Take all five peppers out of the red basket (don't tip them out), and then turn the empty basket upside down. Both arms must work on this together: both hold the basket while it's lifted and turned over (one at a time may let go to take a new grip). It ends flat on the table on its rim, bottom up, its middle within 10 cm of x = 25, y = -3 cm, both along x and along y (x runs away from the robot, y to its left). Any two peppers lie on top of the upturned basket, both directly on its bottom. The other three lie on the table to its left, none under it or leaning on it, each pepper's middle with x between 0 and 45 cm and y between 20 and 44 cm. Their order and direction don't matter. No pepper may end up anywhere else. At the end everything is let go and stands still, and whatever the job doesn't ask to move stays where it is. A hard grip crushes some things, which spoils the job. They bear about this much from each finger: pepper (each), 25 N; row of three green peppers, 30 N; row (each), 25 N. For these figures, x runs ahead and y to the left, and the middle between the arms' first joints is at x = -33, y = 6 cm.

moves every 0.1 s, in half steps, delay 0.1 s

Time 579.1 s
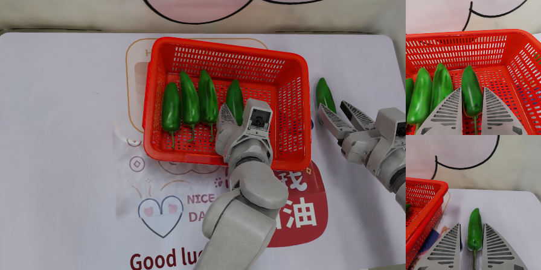C572 R608685319488565575598499517048e613640175 L554695316511572568599500485044e496635193

L500474500506500499507
L500448502514500498500
L500416500525500496500
L496396499533498496500
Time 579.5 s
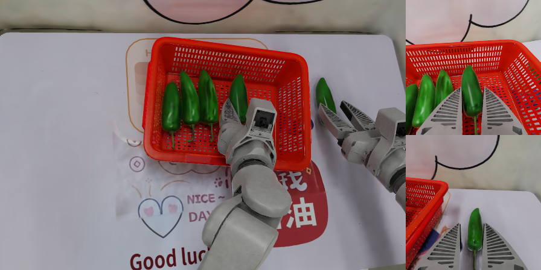C572 R608685319488565575598499517048e613640175 L555686317512567574599499485044e495636190

L472396487533496496500
L448404475529492497500
L417430461520488499500
L403454451514486500500
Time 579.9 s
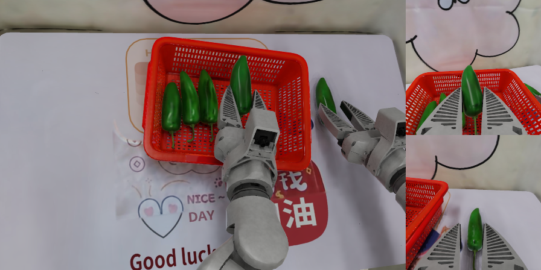C572 R608685319488565575598499517048e613640175 L548665315510548587599499489044e488639178

L389472448510484502500
L388482446506482499500
L386492444504482501500
L390496442502484500500
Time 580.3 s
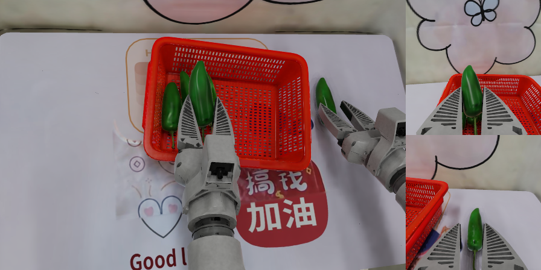C572 R608685319488565575598499517048e613640175 L526658305500542591600499501044e480640161

L390500442502484500500
L394502443500484500500
L397508441498484500500
L396508443498484500500
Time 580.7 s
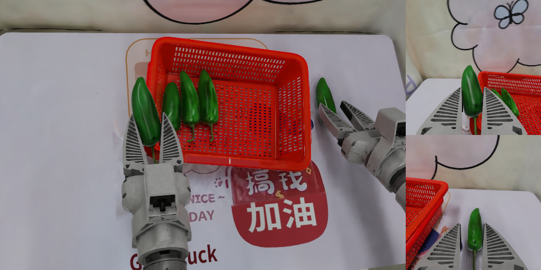C572 R608685319488565575598499517048e613640175 L501656295487540591599500514044e473637145

L398514444496484499500
L400516444496486497500
L400520446494486497500e506472430
L399526448492484497500e515476440
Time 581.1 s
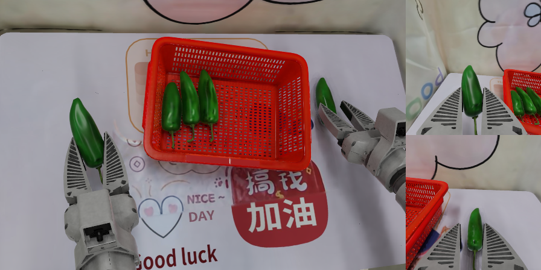C572 R608685319488565575598499517048e613640175 L478658285477541588597500526044e470632131

L401538450490484496500
L405548453487486496500
L423574466479488492500
L439598477474490487500
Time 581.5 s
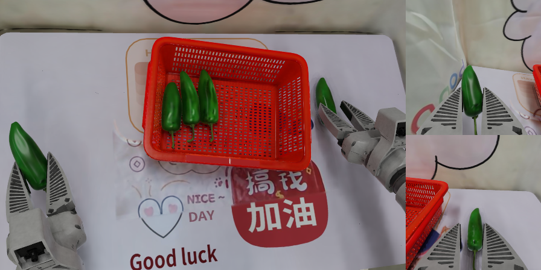C572 R608685319488565575598499517048e613640175 L456665276468548581593501537044e472629124

L466608498472496487500
L490612512472500487500
L499588516478500488500
L498562514483500491500
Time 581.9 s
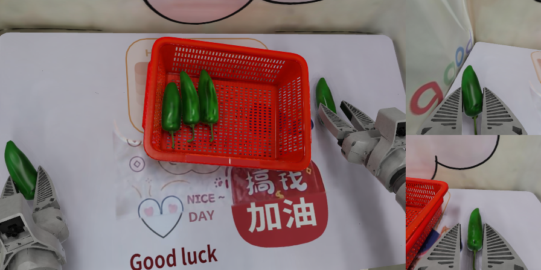C572 R608685319488565575598499517048e613640175 L449687274470566569592501539044e472634134

L500540510489500494500
L501528506492500497500
L502514502
L502506500
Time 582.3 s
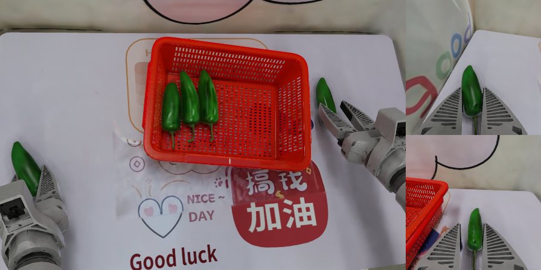C572 R608685319488565575598499517048e613640175 L449695276472572564592501539043e472636141

hold
hold
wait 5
L500500500500500500515
L500500500500500500515
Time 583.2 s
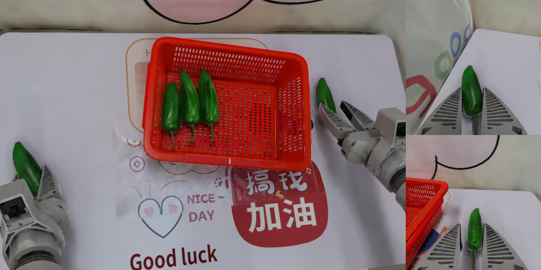C572 R608685319488565575598499517048e613640175 L449696276473572564592500539043e472636141

L501470494508500503509
L504442490517500507500
L511410486527500511500
L516392480530502513500
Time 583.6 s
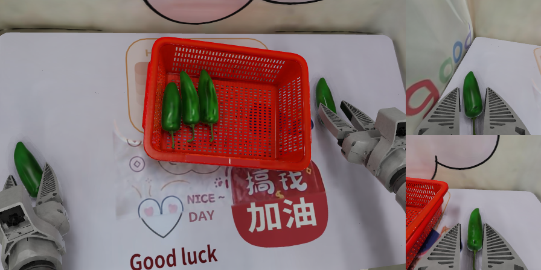C572 R608685319488565575598499517048e613640175 L450687275470566569592500540057e473634136

L549406496526504513500e497470438
L583428514521506510500
L596448531515508507500
L598460542510508504500
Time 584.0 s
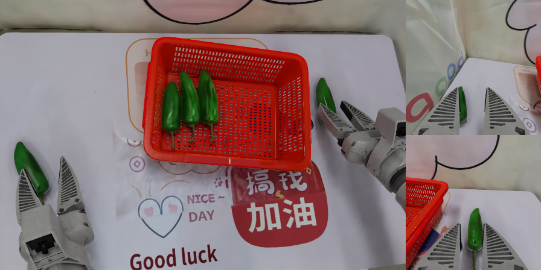C572 R608685319488565575598499517048e613640175 L463671277469551580593500536057e474631127

L599472548508508503500
L599480552506508503500
L600486554504508503500
L600486556504508503500
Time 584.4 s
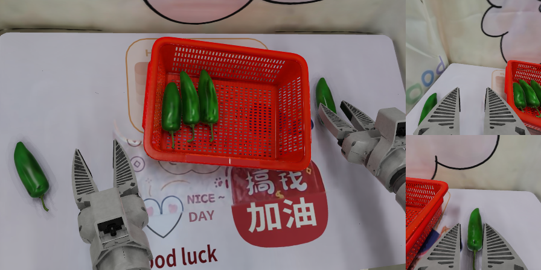C572 R608685319488565575598499517048e613640175 L485666285474547584595500530057e478635136

L602490556502508500500
L602494556502508500500e559520567
L602496556500508500500e565514568
L608500555498508498500
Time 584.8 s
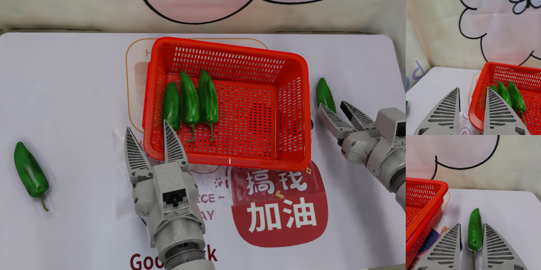C572 R608685319488565575598499517048e613640175 L504666295477547586597501525057e485640148

L605502559496508499500
Re499500496 L558500539e531500552
L558500539498504500500
Re499500496 L540502525e515498539
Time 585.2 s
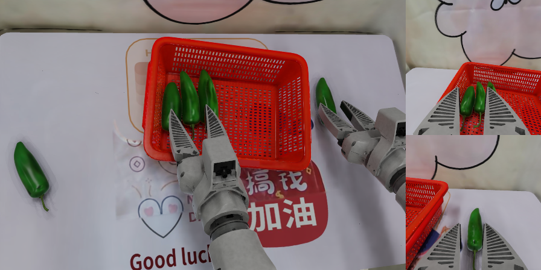C572 R608685319488565575598499517048e613640175 L525668305483550585598500519057e496641163

L558512539492504499500
L576530554486506498500
L563556556473506493500
L524576551461502493500
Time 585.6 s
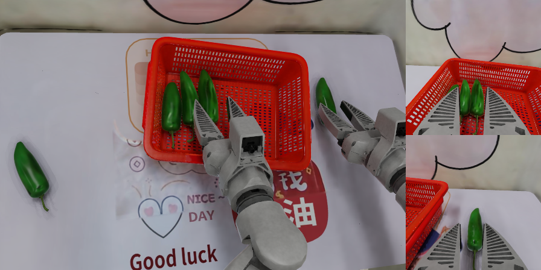C572 R608685319488565575598499517048e613640175 L537674312487558581599500516057e503638175

L512552537470500495500
L514522523482502497500
L506510511492502499500e495490530
L503500505e490498512
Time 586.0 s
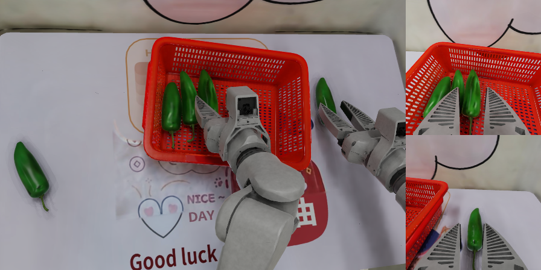C572 R608685319488565575598499517048e613640175 L539685318489572568599500516057e509633190

L495498503
L498498502
hold
hold
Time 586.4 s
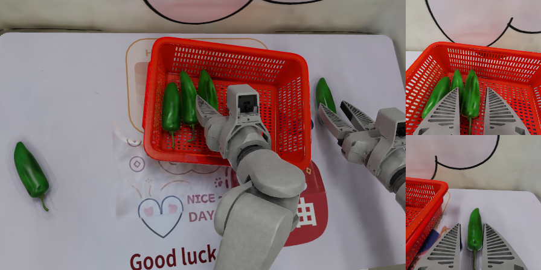C572 R608685319488565575598499517048e613640175 L539685318489573568599500515057e508633191

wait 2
L501506506500504500491
L502510513502508500491
L502508511502506500500
L502510511500504500500
L504514511e475498516
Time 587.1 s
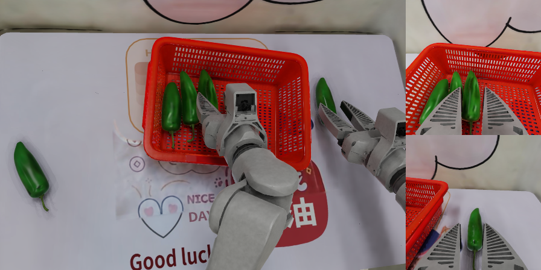C572 R608685319488565575598499517048e613640175 L539687320491572569599501512048e505633192

L503512509500504498500e473500514
L492512511
L500516510
L503512507
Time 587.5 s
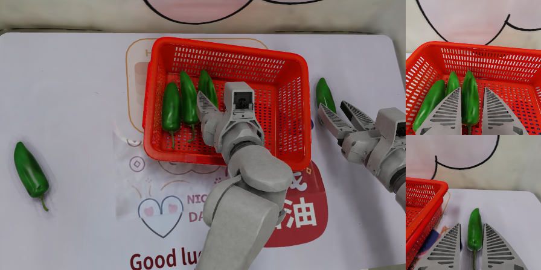C572 R608685319488565575598499517048e613640175 L539689322493572569599500510048e502633194

L505512507
L507514507
L505512507
L501514506
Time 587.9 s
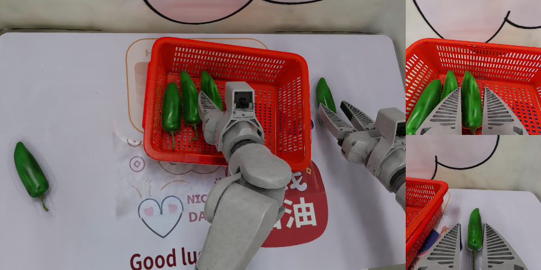C572 R608685319488565575598499517048e613640175 L541692323494572569599499510048e501633196

L501516508e487496516
L499512506e487496514
L493504505
hold
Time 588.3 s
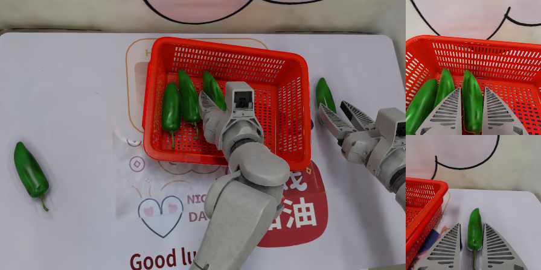C572 R608685319488565575598499517048e613640175 L541694324494572569600499510048e500632197

hold
hold
L500500500500500500495
L500500500500500500495
L500500500500500500495
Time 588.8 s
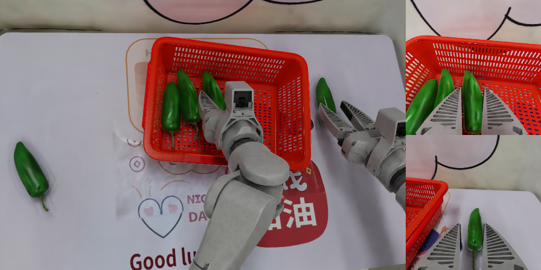C572 R608685319488565575598499517048e613640175 L541694324494572569600499510045e499632197

L500500500500500500495
L500500500500500500495
hold
hold
